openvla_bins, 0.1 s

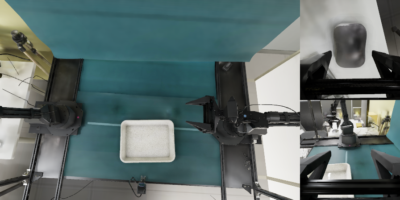R 162 52 697, -100 -8 -3, 7 -95 29, 69. L -893 241 913, 15 32 93, -37 89 -25, 69. Camera 987, 1 -28 -96

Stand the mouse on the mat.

128 128 128 128 128 128 255 128 129 131 128 128 128 255
